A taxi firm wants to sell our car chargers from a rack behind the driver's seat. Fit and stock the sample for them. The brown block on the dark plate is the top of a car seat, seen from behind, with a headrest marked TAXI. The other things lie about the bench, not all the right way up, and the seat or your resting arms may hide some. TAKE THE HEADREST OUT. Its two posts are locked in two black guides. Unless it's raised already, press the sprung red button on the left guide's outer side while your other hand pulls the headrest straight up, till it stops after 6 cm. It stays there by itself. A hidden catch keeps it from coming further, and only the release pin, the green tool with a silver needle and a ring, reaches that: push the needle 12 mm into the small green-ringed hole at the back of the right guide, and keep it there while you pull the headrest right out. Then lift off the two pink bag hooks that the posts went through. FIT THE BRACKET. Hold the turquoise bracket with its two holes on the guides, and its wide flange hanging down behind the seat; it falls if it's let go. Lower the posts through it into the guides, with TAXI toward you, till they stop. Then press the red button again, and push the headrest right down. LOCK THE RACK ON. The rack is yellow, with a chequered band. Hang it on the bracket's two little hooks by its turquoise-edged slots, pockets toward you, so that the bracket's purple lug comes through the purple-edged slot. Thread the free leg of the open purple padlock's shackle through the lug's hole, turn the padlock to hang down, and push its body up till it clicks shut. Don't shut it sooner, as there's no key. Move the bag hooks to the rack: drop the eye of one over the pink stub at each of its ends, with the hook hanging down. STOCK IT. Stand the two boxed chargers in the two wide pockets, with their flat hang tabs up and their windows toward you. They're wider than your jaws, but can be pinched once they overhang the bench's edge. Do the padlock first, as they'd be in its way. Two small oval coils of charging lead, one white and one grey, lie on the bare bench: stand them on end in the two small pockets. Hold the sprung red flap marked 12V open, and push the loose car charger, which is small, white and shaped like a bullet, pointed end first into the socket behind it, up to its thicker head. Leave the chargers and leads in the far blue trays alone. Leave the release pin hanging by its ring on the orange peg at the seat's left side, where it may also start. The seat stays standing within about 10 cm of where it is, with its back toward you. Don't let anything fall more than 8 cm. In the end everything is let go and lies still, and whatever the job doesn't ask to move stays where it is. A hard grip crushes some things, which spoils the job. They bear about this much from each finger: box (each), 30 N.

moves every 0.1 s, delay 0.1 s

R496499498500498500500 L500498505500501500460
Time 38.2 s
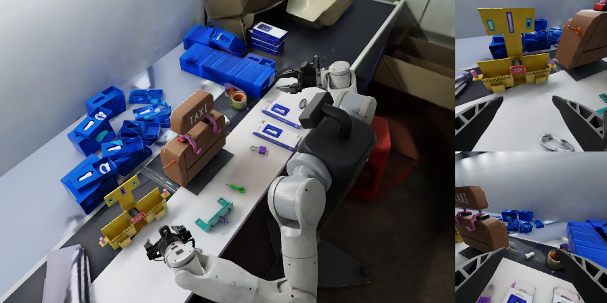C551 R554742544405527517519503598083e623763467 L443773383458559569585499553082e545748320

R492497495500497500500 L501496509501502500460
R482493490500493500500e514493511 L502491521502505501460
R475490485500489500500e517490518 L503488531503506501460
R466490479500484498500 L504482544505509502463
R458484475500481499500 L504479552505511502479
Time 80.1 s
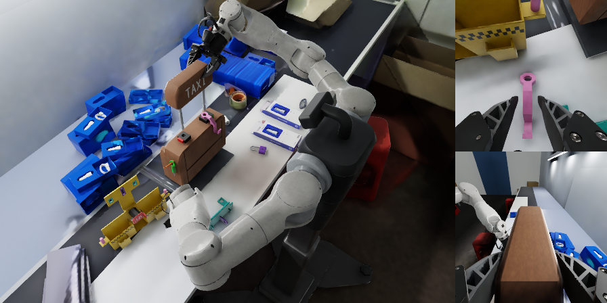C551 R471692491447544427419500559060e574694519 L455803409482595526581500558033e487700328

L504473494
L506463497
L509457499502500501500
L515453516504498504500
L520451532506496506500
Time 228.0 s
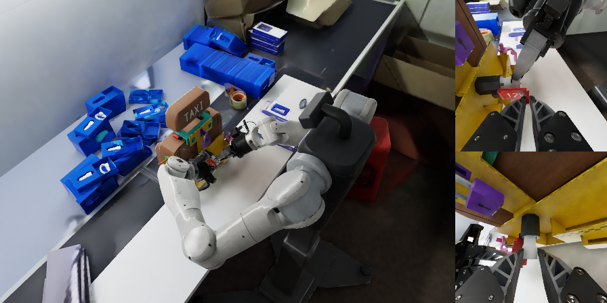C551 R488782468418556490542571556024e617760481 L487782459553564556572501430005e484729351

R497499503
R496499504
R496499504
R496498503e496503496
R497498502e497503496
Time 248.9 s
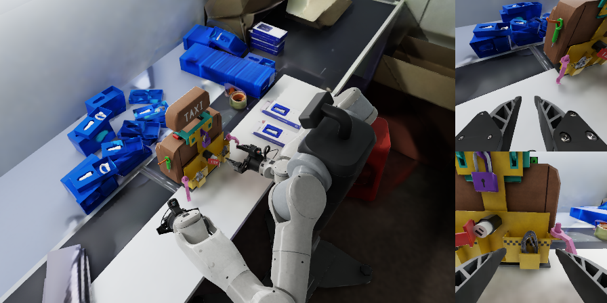C551 R506789484419520555556497583082e602741507 L450770398463571561586500552022e528716303

R525498516503480483500
R523496527504479482500
R521498529504479481500e544433521
R519497533506481482500e542439509
R517496533506481483500
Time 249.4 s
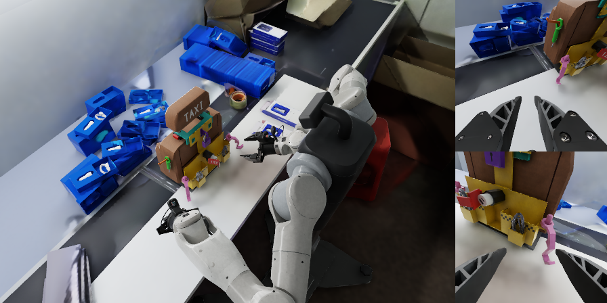C551 R518790494415548523514479597082e623716517 L450770398463571561586500552022e528716303

R518497535506482483500
R517497537507484483500
R517498538508484483500
R518497538507483483500
R520498540507484482500
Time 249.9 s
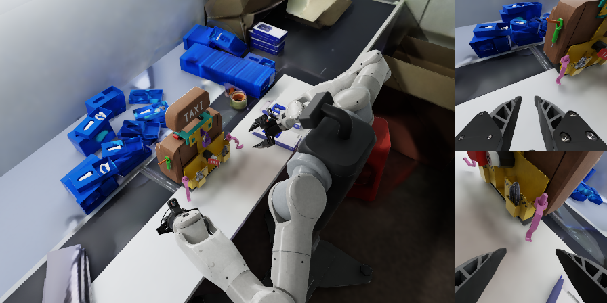C551 R529792508433574500471473592082e636701515 L450770398463571561586500552022e528716303

R521498541507484482500
R525499541506484482500
R528500543506484481500
R532501542504483482500
R535500541502482483500
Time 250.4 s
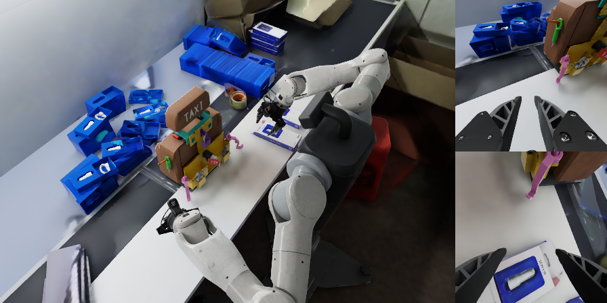C551 R545793527465593489434483573082e636700515 L450770398463571561586500552022e528716303

R536501537500485487500
R532500532498487491500
R528501525498490494500
R522501520498492496500
R515501512498494497500
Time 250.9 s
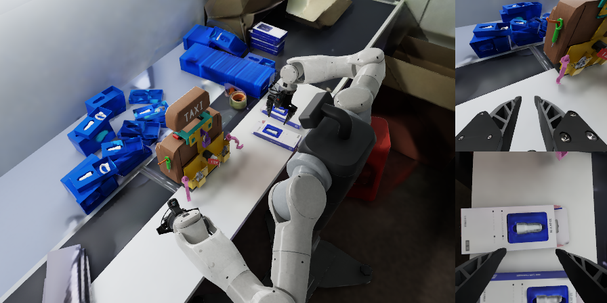C551 R561794540485597480416498555082e634700517 L450770398463571561586500552022e528716303

R509500508499497499500
R504500504
R502500503
R502500502
hold
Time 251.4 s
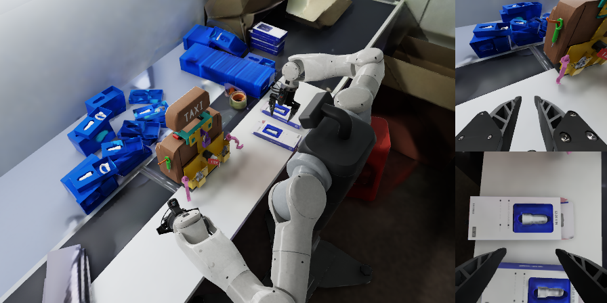C551 R563794542486597478415499552082e633701517 L450770398463571561586500552022e528716303

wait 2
R501506501
R501512500
R501523498
R500531498
R501528496
R501522496
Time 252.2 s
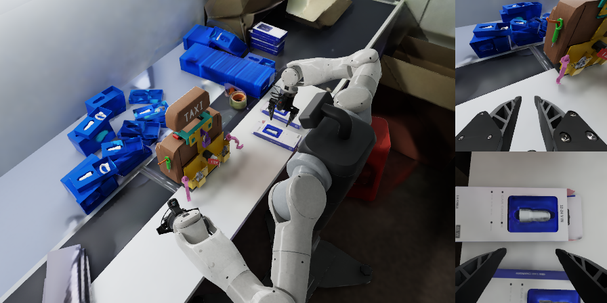C551 R563804542486597479415499553082e630702518 L450770398463571561586500552022e528716303

R495513490500497499500
R490506484500495499500
R482501476499490500500
R479500472500485500500
R477500468500482501500
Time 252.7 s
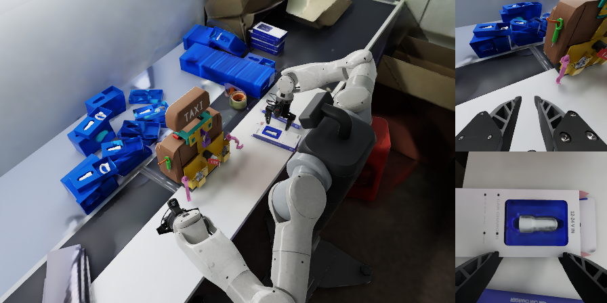C551 R557807534490597478409500541082e625704520 L450770398463571561586500552022e528716303

R478500466499482501500
R480500465499482500500
R482499464500482500500
R486499468500485500500
R490500472499487500500
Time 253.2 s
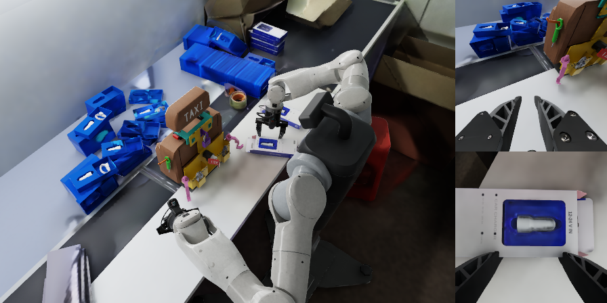C551 R548807517497597475401500511082e618706522 L450770398463571561586500552022e528716303

R494500481499491500500
R496500487500494500500
R497500494
R498500497
hold
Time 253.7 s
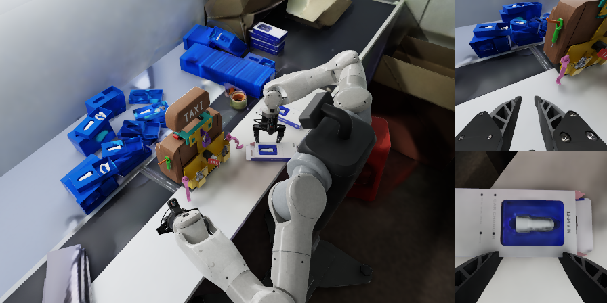C551 R546807512499597475400500502082e616707522 L450770398463571561586500552022e528716303

hold
R500498503
R500496507
R499488508
R499480506
R498470504
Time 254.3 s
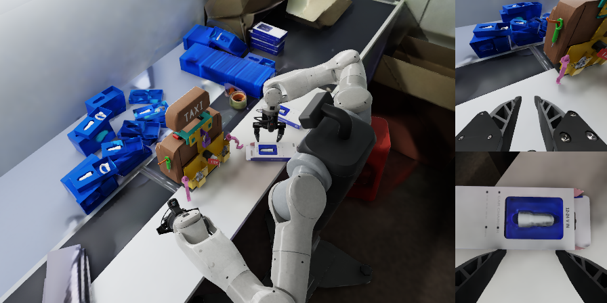C551 R547803515500597475400501502082e617705522 L450770398463571561586500552022e528716303

R498464503
R497468511500504501500
R498474518501507501500
R502485533502513500500
R503492543503518500500
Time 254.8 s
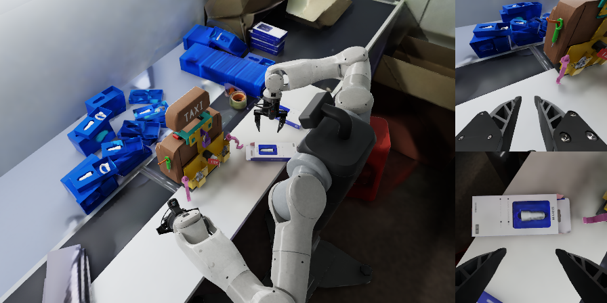C551 R547790522498597476401501511082e621702521 L450770398463571561586500552022e528716303

R505501551504522500500
R505505554504523500500
R506507549503521499500
R505508541502518499500
R503507531501513499500
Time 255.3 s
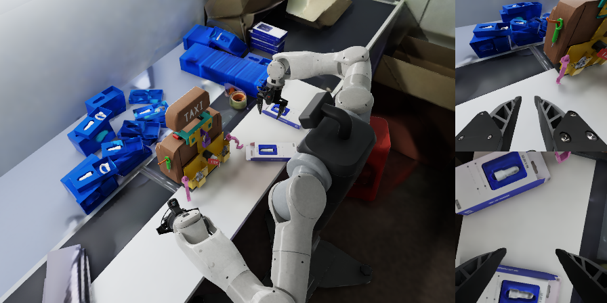C551 R550792547491598484412500547082e621702521 L450770398463571561586500552022e528716303

R503507526501511499500
R502505517501507500500
R502503510501504500500
R500502503
hold
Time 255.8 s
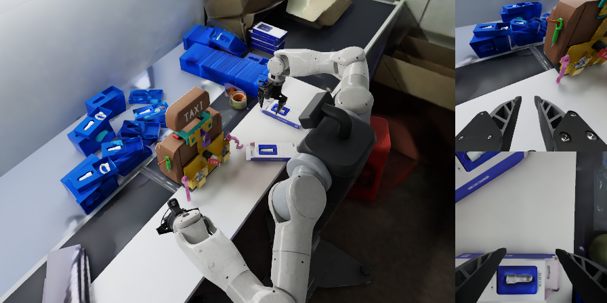C551 R551793555490599487417499556082e618703522 L450770398463571561586500552022e528716303

hold
hold
R500506499
R500511500
R501522499
R502530499
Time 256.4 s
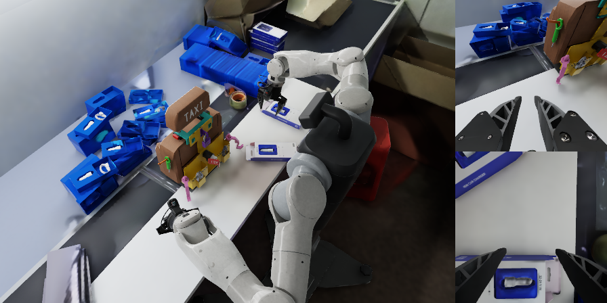C551 R550798556489599487418498557082e617704522 L450770398463571561586500552022e528716303

R504528499
R504522501
R505512507500502500500
R508506512499503500500
R510502521500511500500
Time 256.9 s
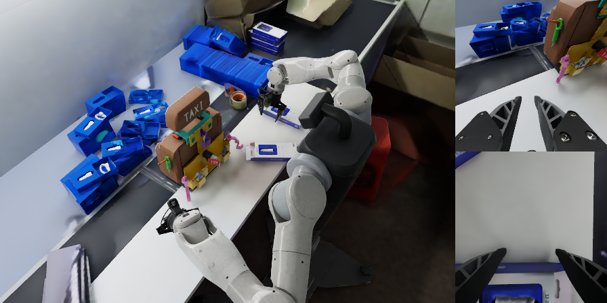C551 R553807558489598486419499558082e613707523 L450770398463571561586500552022e528716303

R511501526500518499500
R514500531500522500500
R515499533500524500500
R520500532501525499500e497498501
R522500529501525500500e498498501
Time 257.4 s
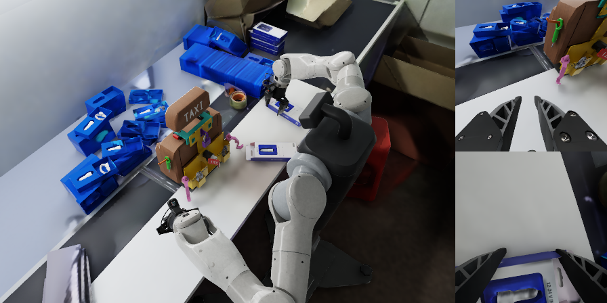C551 R560807572485598491448500586082e612708523 L450770398463571561586500552022e528716303

R527500528501525499500
R530500526500526499500
R531500522500525500500
R531499520501523500500
R527500514500519500500
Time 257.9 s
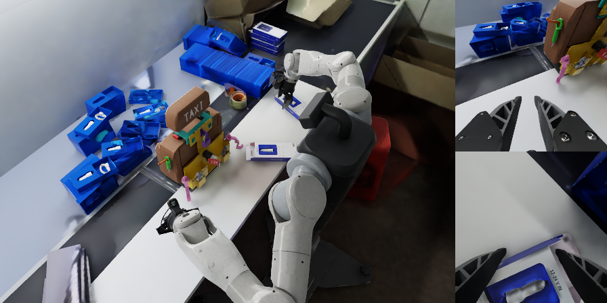C551 R574807584483599499491500600082e614708522 L450770398463571561586500552022e528716303

R521500510500515500500
R515500507500510500500
R510499505500506500500
R505499503
R503500501
